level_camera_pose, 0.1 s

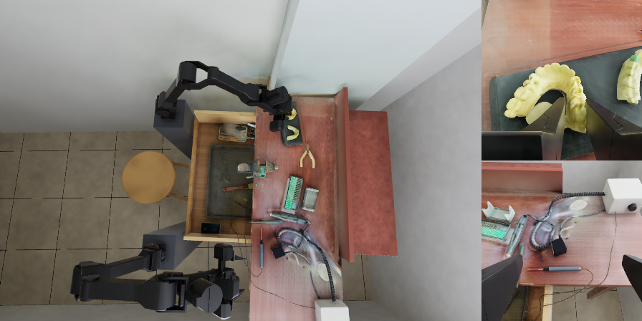R 0 759 -210, 76 65 -2, -2 -1 -100, 86. L 207 1005 391, 70 71 -8, -12 0 -99, 12. Camera 1041, 0 98 18, 100 0 0
R500690197576565498498499400086 L552751348570571492488500401012

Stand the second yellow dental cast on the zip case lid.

L552751348570571492488500401000
